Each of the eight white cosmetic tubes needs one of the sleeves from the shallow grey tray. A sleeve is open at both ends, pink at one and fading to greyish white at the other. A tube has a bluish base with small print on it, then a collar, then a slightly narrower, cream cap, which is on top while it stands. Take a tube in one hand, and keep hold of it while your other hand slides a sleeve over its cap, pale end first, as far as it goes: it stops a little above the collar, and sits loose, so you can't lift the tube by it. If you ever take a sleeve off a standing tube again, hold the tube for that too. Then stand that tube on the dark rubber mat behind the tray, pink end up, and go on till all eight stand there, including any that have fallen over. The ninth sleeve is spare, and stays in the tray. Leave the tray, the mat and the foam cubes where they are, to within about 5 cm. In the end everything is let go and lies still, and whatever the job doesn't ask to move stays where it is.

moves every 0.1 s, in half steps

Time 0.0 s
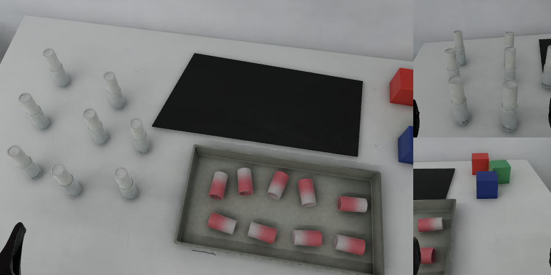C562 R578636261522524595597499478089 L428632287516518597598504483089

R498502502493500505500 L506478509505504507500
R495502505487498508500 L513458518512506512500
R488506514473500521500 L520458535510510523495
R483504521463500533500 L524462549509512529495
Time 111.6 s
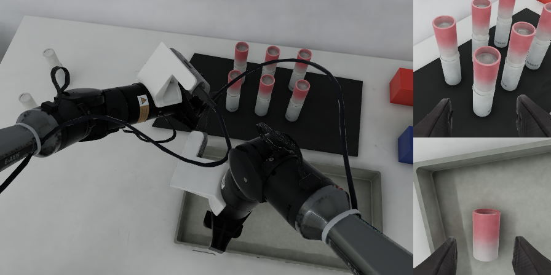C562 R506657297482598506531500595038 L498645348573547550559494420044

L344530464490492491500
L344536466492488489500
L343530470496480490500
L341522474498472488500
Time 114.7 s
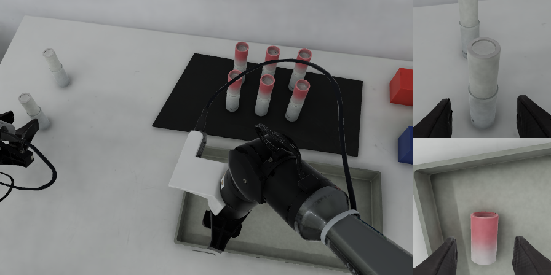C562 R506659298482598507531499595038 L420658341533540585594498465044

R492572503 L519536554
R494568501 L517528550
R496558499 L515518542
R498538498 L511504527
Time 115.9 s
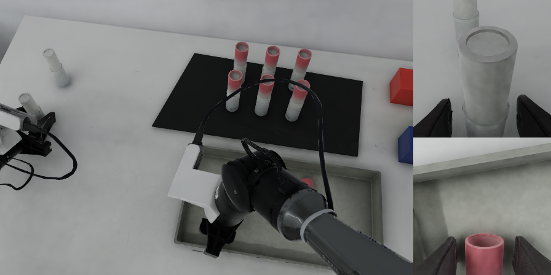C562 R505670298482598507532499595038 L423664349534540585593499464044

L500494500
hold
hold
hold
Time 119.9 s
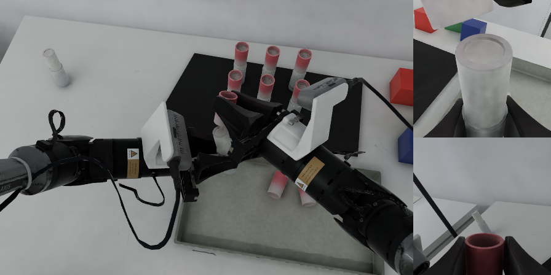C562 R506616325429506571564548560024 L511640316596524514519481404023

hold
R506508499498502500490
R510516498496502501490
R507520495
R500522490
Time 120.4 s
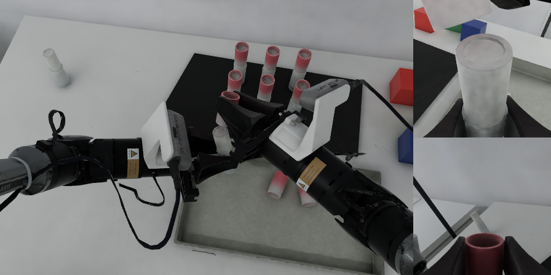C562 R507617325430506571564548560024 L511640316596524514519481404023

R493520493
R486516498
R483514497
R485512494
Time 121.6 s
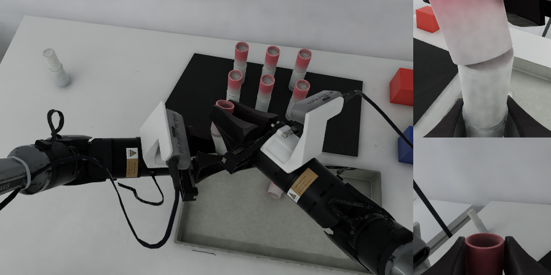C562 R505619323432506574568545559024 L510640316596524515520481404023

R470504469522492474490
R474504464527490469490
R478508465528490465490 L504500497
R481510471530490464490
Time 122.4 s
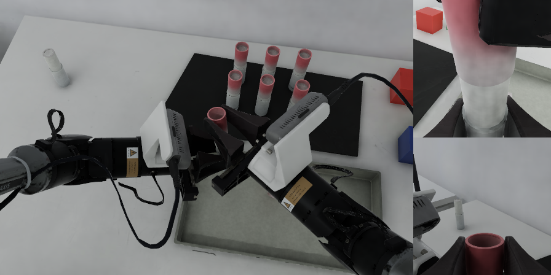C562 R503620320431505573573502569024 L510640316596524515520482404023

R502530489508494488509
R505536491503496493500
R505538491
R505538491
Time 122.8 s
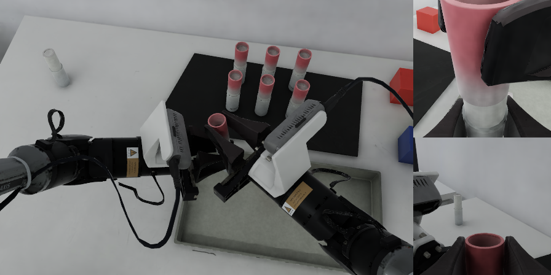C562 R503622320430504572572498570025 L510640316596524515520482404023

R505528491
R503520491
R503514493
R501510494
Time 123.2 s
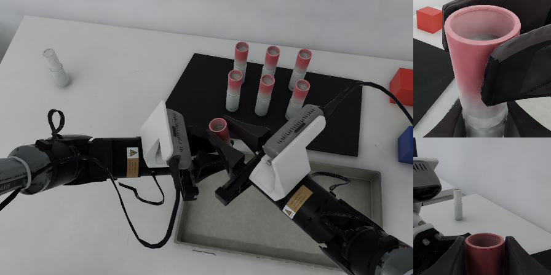C562 R504625319430505571571497570025 L510640316596524515520482404023

R501510494
R501510494
R501508494
R499504496
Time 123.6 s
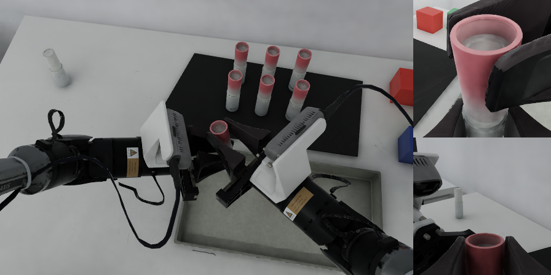C562 R504626319430506571571498570025 L510640316596524515520482404023

hold
hold
R500502498500500500514
R500502498500500500514
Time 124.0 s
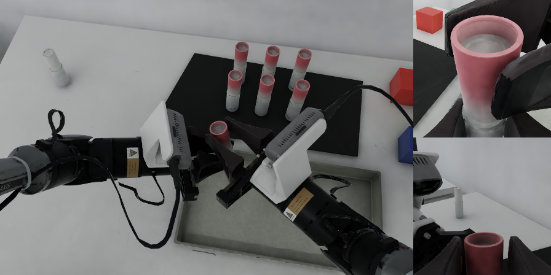C562 R504626319430506571571498570034 L510640316596524515520482404023

R512500486500500498507
R526498473
R553508465487512486500 L480500516501492504490
R573516463479524473500 L461496533499486506490
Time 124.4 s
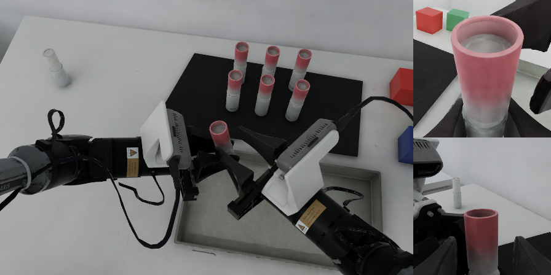C562 R509628314433511573574497568038 L510640317596524516520482404023

R579534476463536462500 L429494569500472512490
R582554492450546456500 L403496600499458516490
R581564500438548458500 L417508632499456520490
R578562503434548460500 L439514654502458522490
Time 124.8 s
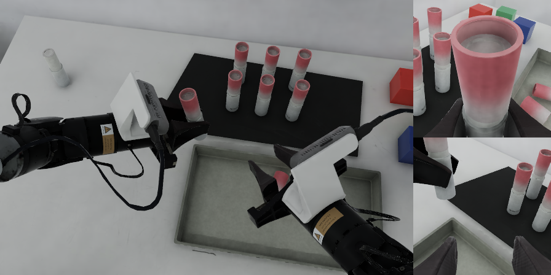C562 R523636312458545579586493550038 L498638333589530534539485409023

R573554502429546465500 L476524666503464520490
R571552498424546470500 L502540666503468520490
R568556493417544476500 L519552661505470517490
R569564488411542479500 L530556655507472517490
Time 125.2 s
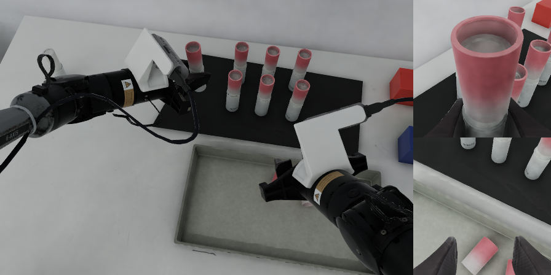C562 R533642314485578561596497527038 L500645359580536548554492416023

R570570484410540483500 L529564635508476513490
R569572478409536487500 L524566620510478509490
R553570477432524491500 L509560578507482507490
R536568476452514494500 L498548547507486505490
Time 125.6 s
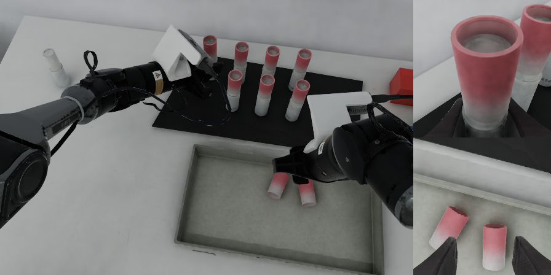C562 R542653315496596529600501508038 L504661375575539554560495420023

R520544474470504493500 L494524525507492505490
R514522475481500493500 L493504519509494505490
R512504476485498492500 L492500514507494505490
R514500473486498492500 L492498512505494505490
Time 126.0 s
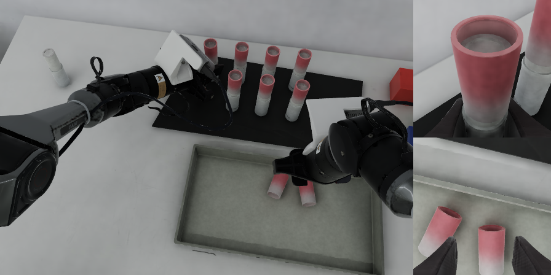C562 R542657315497597525600502507038 L505663376574536556561496421023

R514502473486498492500 L491498510503494506490
R514504473485498492500 L489498508503496506490
R512502476487500494500 L489498508503496508490
R511502480489500496500 L489498508501496508490
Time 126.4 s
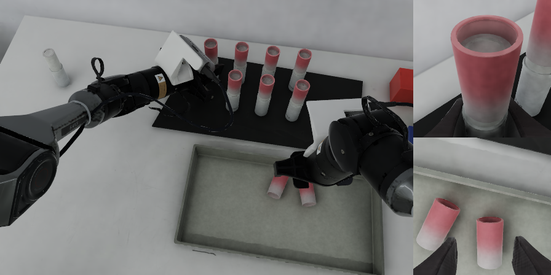C562 R543657313498598521600501507038 L505663376574536556562497421023

R508502486493500497500 L491498508501496506490
R507502493 L491498508501496506490
R504500497 L491498508501496504490
L493498505
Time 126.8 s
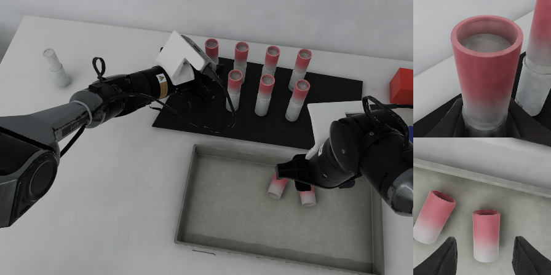C562 R544657312499598519600500507038 L505663376573537557562498422023

L495498505
L495498505
L494498503
L494500503
L494500503
L494500503
L494500503
L496500503
L496500503
L496500503
L496500501
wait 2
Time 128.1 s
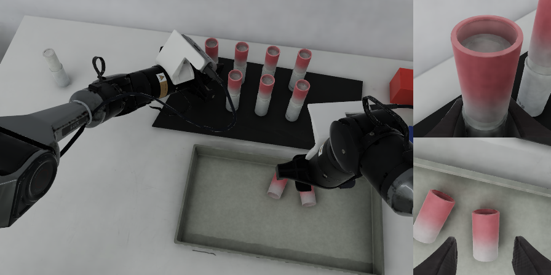C562 R544657312499598519600500507038 L505663377573537557562499422023

hold
hold
hold
hold
hold
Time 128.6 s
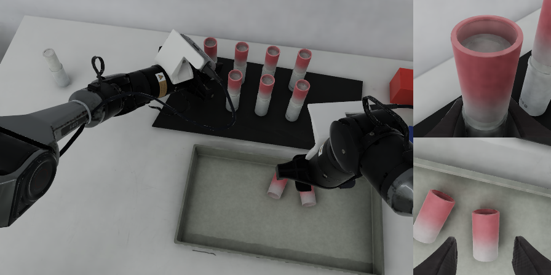C562 R544657312499598519600500507038 L504663377573537558563498422023

hold
L502500498500502500522
L502500498500502502522
L492484487500502500514
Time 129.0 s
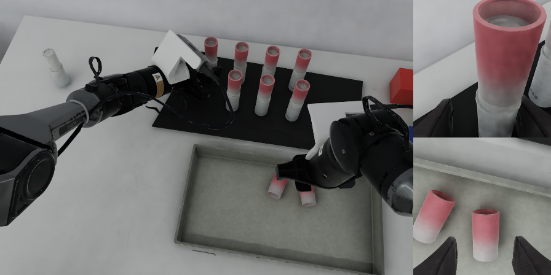C562 R544657312499598519600500507038 L502664378570540559565499424043

L489464471
L461438450502504498500
L434414436502504498500
L405414429500498500500
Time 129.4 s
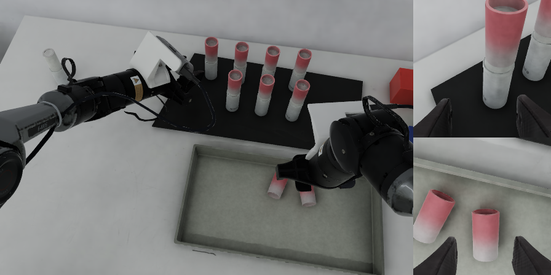C562 R544657312499598519600500507038 L491658370568543560567498425044

L388426428498494500500
L376444440498490498500
L368454451498486498500
L361460469499484496500
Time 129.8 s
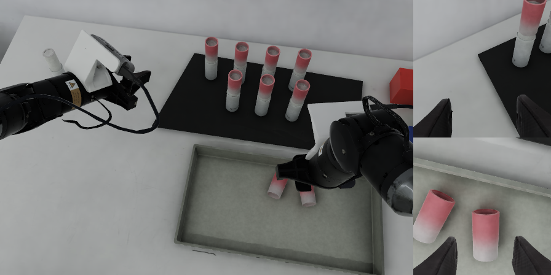C562 R544657312499598519600500507038 L466647362560545566574499433044

L358464477501482494500
L358470488503480491500
L359476492503480491500
L364492501503480491500
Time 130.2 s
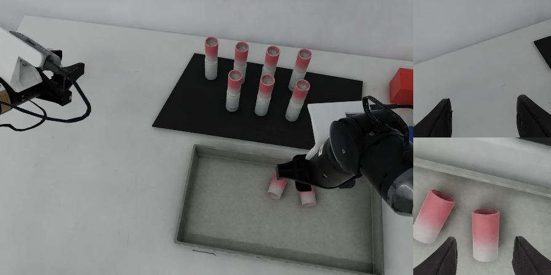C562 R544657312499598519600500507038 L438641360549543576584500445044

L371506506505482491500
L415540514503490493500
L457572522503496493500
L498584525501502494500
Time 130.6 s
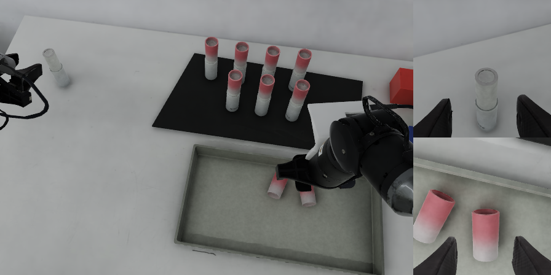C562 R544657312499598519600500507038 L422644362542541581589501454044

L517576526503504493500
L521546519503504493500
L524522512503506493500
L526506508505506493500
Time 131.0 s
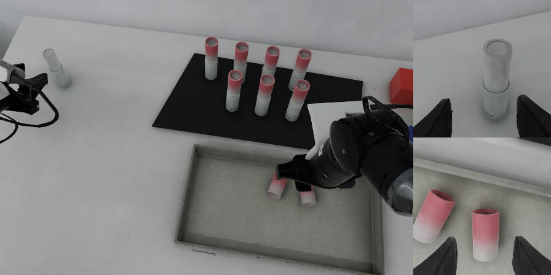C562 R544657312499598519600500507038 L420654364540542581589501455044

L526504508503508491500
L525504506503508491500
L527504505503508491500
L523502504503506493500
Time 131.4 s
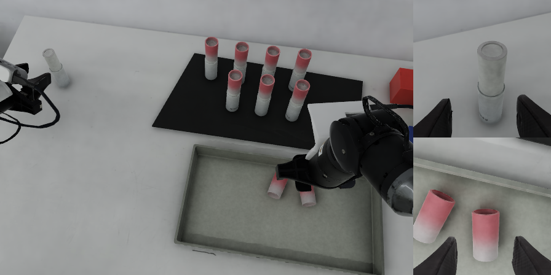C562 R544657312499598519600500507038 L422654364542541581589500454044

L515500504
L505498503
hold
hold
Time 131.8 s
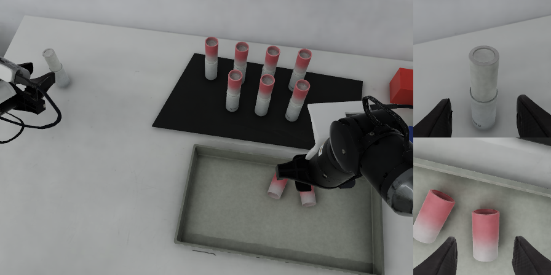C562 R544657312499598519600500507038 L424654365544539581588499453044

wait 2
R500518502 L506514513
R501536504 L515526526
R499554508 L523538539
R499568508 L525544542
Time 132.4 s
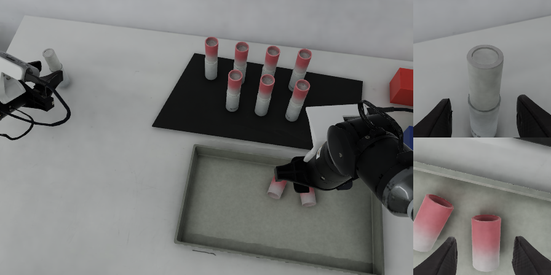C562 R544661313499598519600500507038 L426658369545538581588498453044

R501564508 L523538539
R501554506 L516532532
R501534504 L507518517
R500520502 L501506508
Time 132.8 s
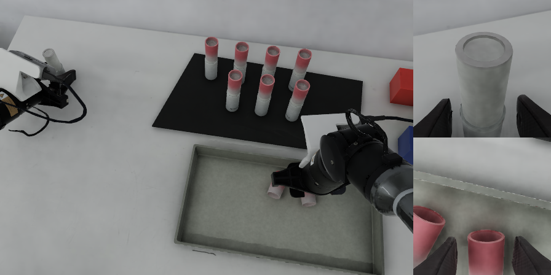C562 R544668314499598519600500507038 L429664373544539581588497453044

R500512500
R500512500 L498494502
R502512500 L498496500
R502512500 L500496500
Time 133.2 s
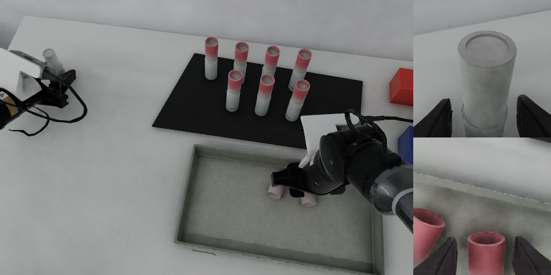C562 R544669314499598519600500507038 L429664374544539581588498453044

R500510498
R500506498 L500496500
L500494500
L500494500
L500494500
L500494500
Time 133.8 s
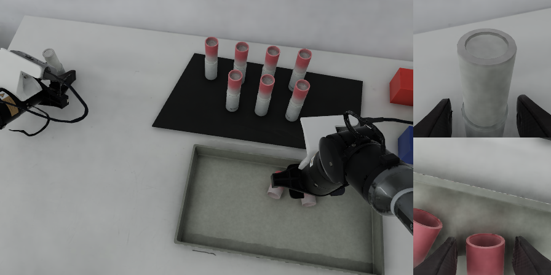C562 R544669314499598519600500507038 L429664374544539581588498453044

L500496500
hold
hold
hold
R500500500500500500478 L500500500500502500467
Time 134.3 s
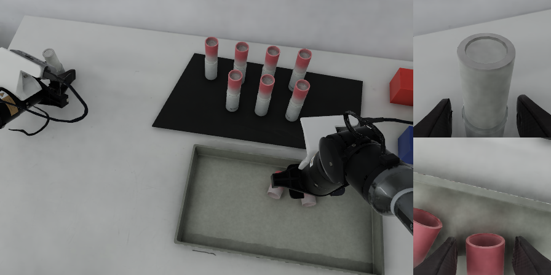C562 R544670314499598519600500507032 L429664374544539581588499453037

R500500500500500500478 L500500500500502500467
R500476500500500500490 L500476500500502500482
R500454500500500500493 L498454498500500498489
R485414507520498501493 L514430489497502496489
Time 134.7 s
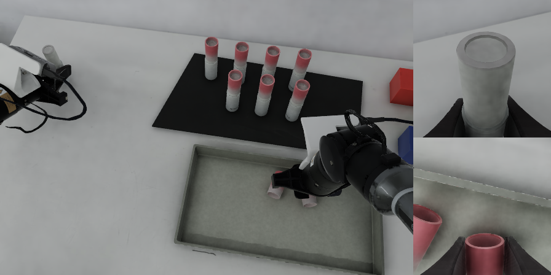C562 R544667313499598519600499507024 L430660373545539580587500451023

R468378518541496501493 L531418480497504496489
R447368525564492509490 L568434456495512497490
R434378531580490517490 L604458434493520495490
R425388537584486530490 L628486417491528495490
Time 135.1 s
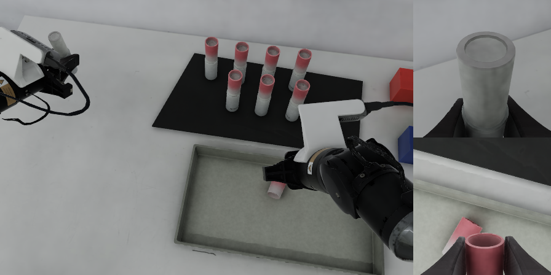C562 R536649316494587549599501511024 L441647367552538576583499444023

R420388542586482540490 L634502414491530495490
R414382543581478549490 L633508412493532493490
R408376542576474556490 L635510412494532491490
R405368540570468563490 L635512412496534489490
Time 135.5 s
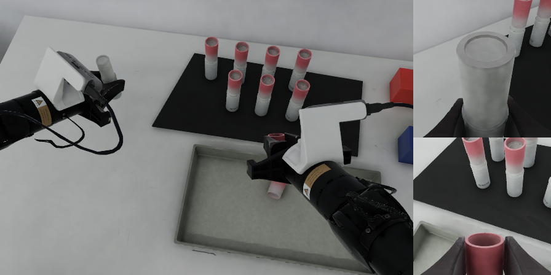C562 R525636322470558576595517525024 L464646352567539564570496429023

R405362536564462568490 L635514412496536489490
R412368531554456570490 L633516412495538485490
R417382524548452567490 L633520410495540483490
R438416517534460555490 L631522411495540481490
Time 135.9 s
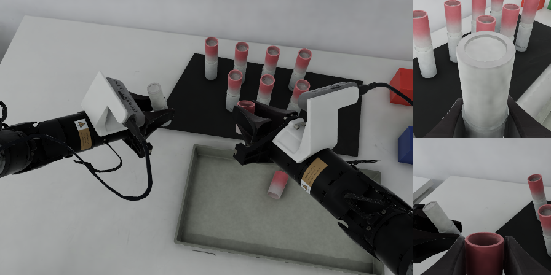C562 R512623326440525576579537550024 L487645338582533546551492415023

R459436511528470544490 L631530409493542481490
R479446508521484529490 L627528409492540479490
R489448508518492521490 L623518412492540479490
R493448509515498516490 L594492433495532481490
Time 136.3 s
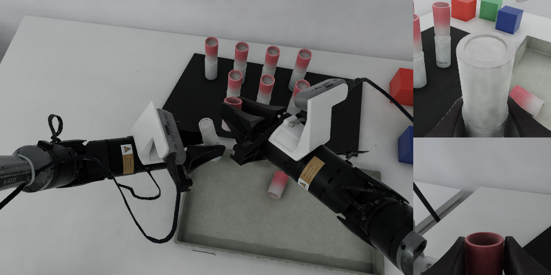C562 R508622326432515571570542558024 L505648324592527527531487406023

R495448509513498516490 L565474452495524483490
R498450511513500514490 L529462477494514489490
R498450511513500514490 L507458491493506493490
R497458507510500512490 L499468496495504497490
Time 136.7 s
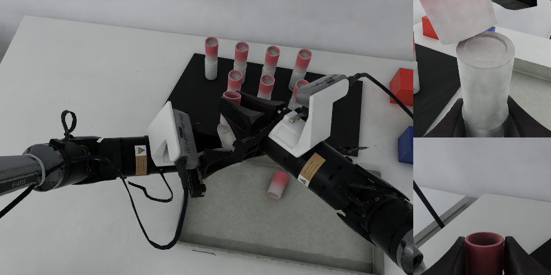C562 R508619327430511571568542560024 L513641319596521517520486403023

R501470506508500509490 L498484500
R503484504505500505490
R502494502 L497508507494496499490
L497508507494496499490
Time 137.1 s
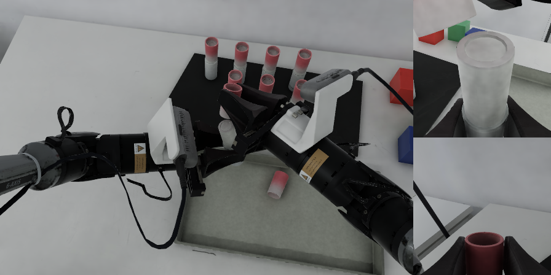C562 R508616328430506571566543561024 L513639318597521515518486403023

L497508507494496499490
L497508507496496499490
L497506507
L499508504
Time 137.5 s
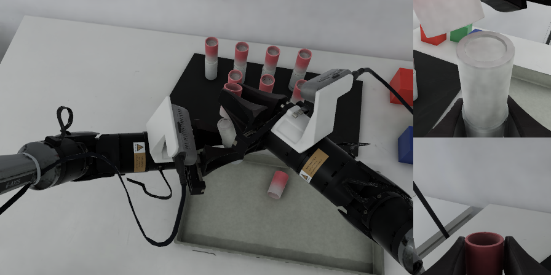C562 R508616328430506571566543561024 L513639319597520516520485403023

L500508502
L500508500
L500506498
L500504498
